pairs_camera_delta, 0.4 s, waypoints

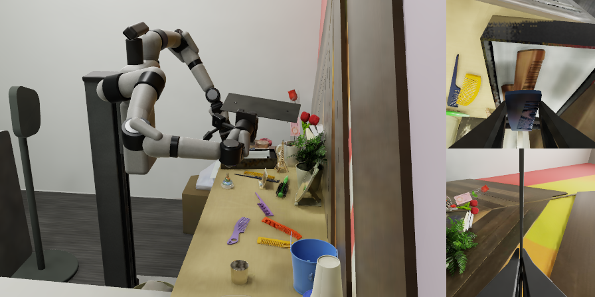R 97 -114 1611, 32 -52 79, 5 -82 -56, 2. L 44 -5 2203, 35 88 34, -7 -33 94, 34. Camera 841, 0 -94 -34

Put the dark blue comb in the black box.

R: position x=+0 y=+0 z=+0 rotation rx=+0.0 ry=+0.2 rz=+0.4 grip=-2 | L: position x=-6 y=+19 z=+41 rotation rx=+0.6 ry=+4.3 rz=+1.7 grip=-5
